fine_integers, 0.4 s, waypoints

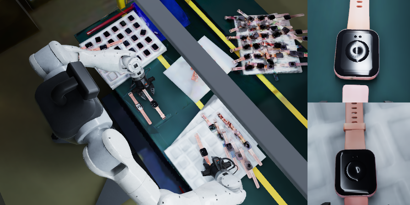R 358 -441 68, 15 55 -82, 97 -25 1, 39. L 304 37 26, 1 -56 -83, -100 -2 0, 39. Camera 90 -350 1278, 16 26 -95, 83 -56 -1
35792,-44053,6835,-21342,-16525,-6679,3859,30438,3692,2650,19064,-18643,5861,3886

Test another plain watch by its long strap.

35587,-44848,9870,-21346,-16537,-6662,3958,30449,3680,2657,19077,-18646,5864,3986
